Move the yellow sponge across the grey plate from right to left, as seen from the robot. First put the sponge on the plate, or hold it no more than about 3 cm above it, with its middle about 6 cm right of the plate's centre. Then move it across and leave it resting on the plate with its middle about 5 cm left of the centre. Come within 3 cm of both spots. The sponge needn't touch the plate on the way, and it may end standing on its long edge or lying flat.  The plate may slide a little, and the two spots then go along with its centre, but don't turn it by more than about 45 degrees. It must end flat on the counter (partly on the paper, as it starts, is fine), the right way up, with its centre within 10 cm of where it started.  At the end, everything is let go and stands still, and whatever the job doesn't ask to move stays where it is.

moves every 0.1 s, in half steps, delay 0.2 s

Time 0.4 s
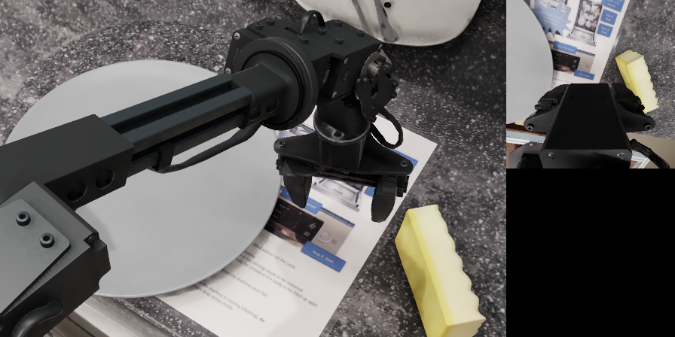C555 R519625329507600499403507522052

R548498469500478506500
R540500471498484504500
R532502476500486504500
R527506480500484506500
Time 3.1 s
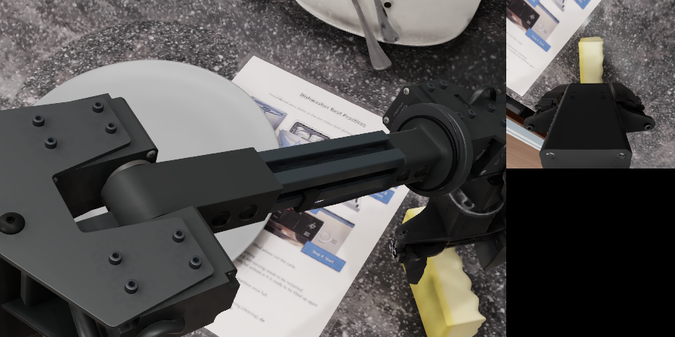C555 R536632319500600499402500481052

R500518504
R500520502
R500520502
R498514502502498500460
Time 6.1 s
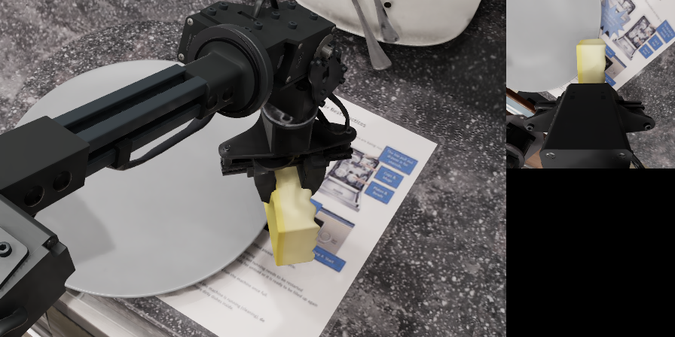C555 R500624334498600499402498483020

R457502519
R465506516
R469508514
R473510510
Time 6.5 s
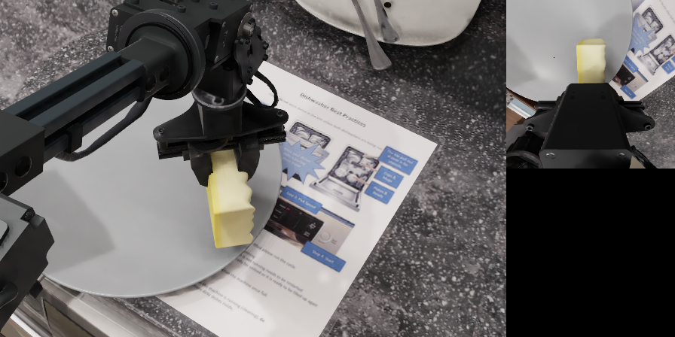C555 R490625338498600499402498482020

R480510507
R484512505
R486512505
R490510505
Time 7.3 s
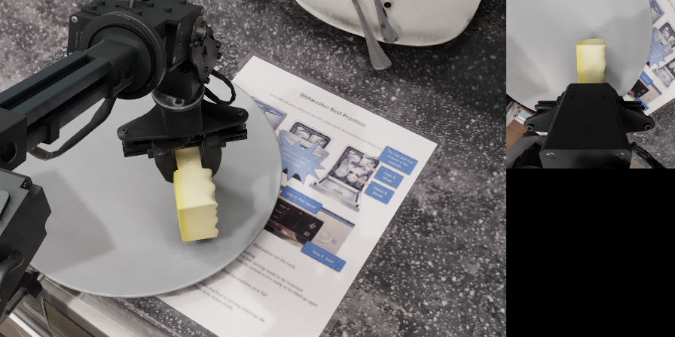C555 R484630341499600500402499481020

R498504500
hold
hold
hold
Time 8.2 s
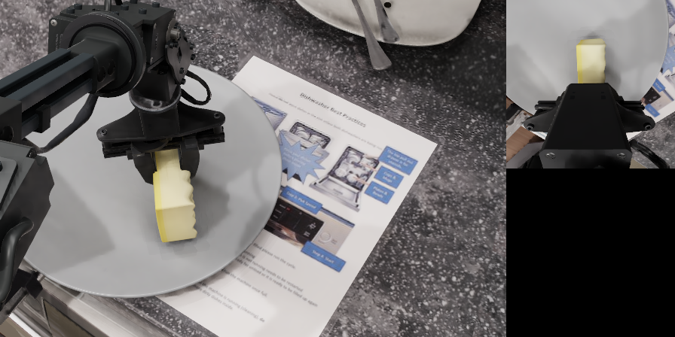C555 R476632345499600499402499482020

R456500527
R462500525
R467500520
R471502516
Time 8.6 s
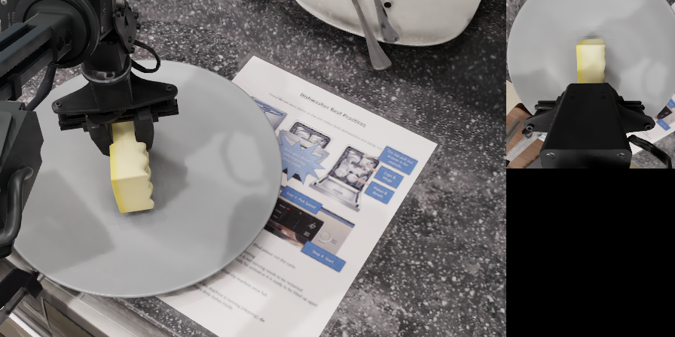C555 R467632351499600500402500482020

R477502514
R481500513
R485500509
R490500507
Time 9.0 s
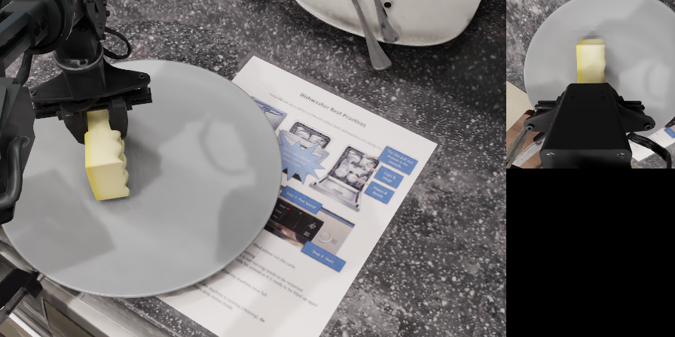C555 R462633354499600500402499481020

R494504504
R496508504
R494510504
R494510504
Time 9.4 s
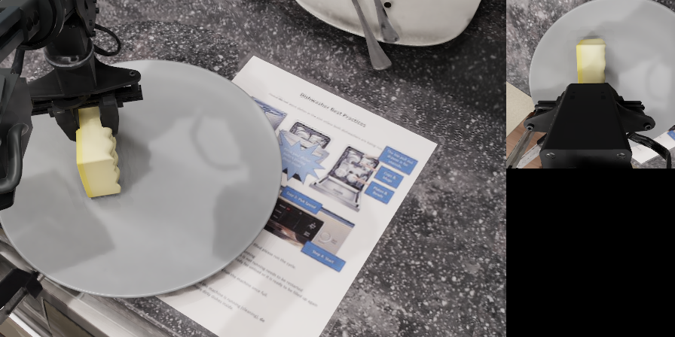C555 R461634355499600499402499481020

R496506504
R496502504
R496502504
hold
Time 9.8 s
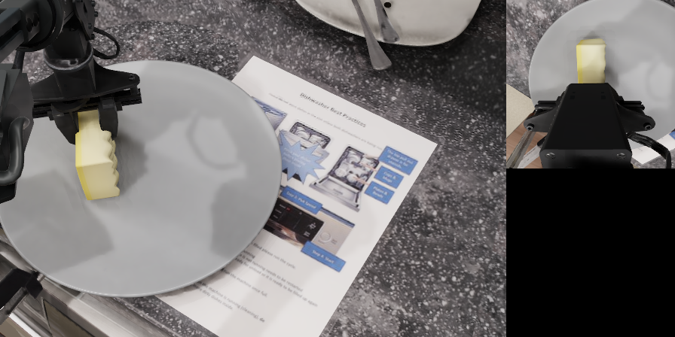C555 R460635355500600499402500481020

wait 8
R500500500500500500533
R500500500500500500533
R502498498500500500522
R504496500502502500505
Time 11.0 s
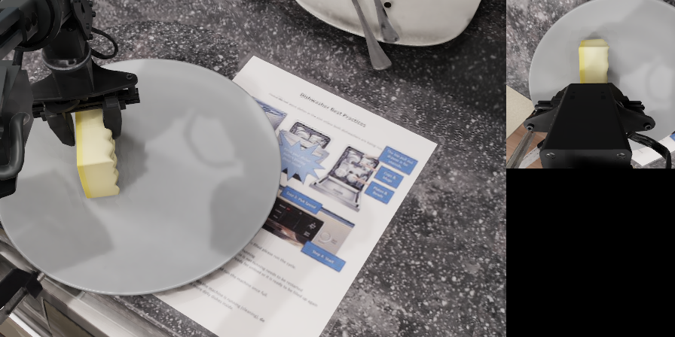C555 R459636355500600498402499480047

R504496500
R504496500
R502496500
R500476500
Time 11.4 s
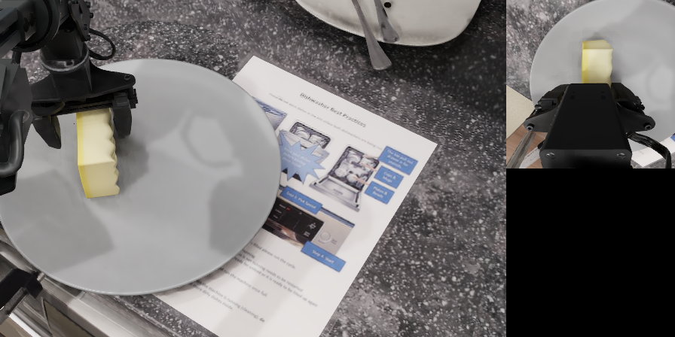C555 R459636355500600499402500480051

R500456500
R502428500
R502410502
R502442502
R500480502
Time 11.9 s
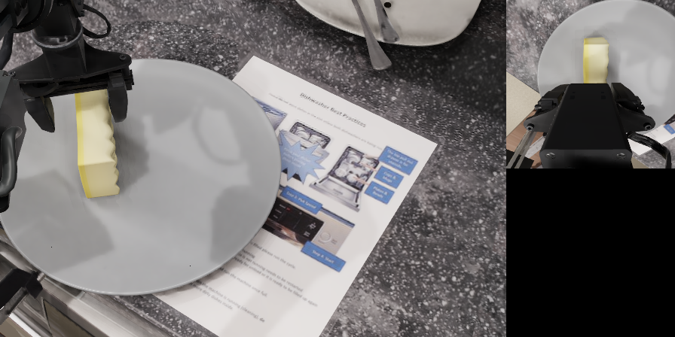C555 R460624355500600498402499480051

R500498496
R502498496
R502498496
R500498496
R500498498
hold
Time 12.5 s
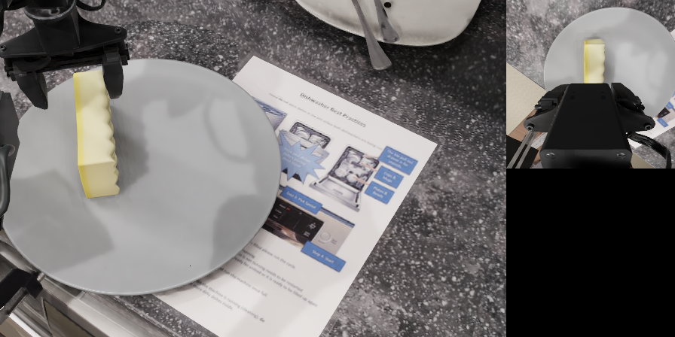C555 R460622356500600500402500480051

hold
hold
hold
hold
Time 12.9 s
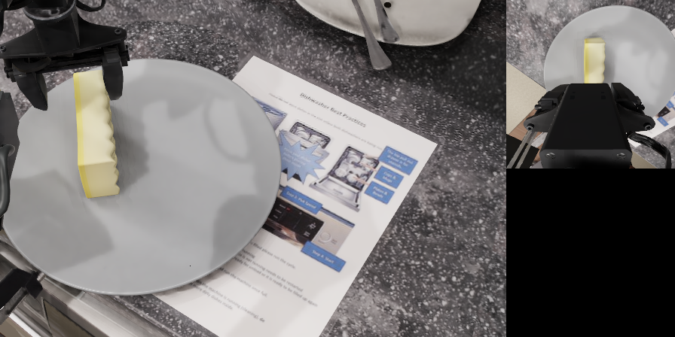C555 R460622356500600499402499480051

hold
hold
hold
hold
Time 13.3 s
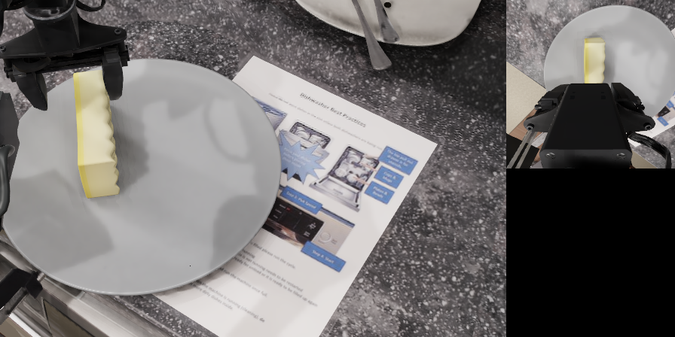C555 R460622356500600499402499481051

hold
hold
hold
hold
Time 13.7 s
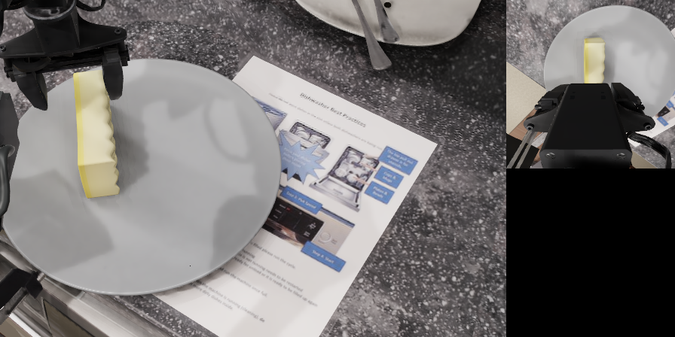C555 R460622356500600499402500481051

done
